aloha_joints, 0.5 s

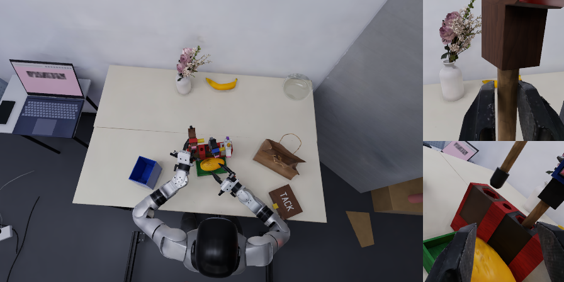R joints -28 -41 48 -9 13 -9 -2, 311 14 125, 63 77 2, 67 -56 48, 46. L joints -42 59 -43 -17 -60 -5 39, 402 126 235, 98 -17 13, -17 -99 -1, 15. Camera 66 27 1124, 35 2 -93, 8 -100 1
[-0.731, 1.030, -0.748, -0.294, -1.055, -0.091, 0.676, 0.17, -0.482, -0.712, 0.830, -0.152, 0.221, -0.161, -0.040, 0.54]

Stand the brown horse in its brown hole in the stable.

[-0.711, 1.007, -0.704, -0.322, -1.043, -0.050, 0.702, 0.00, -0.478, -0.706, 0.837, -0.159, 0.213, -0.160, -0.042, 0.55]
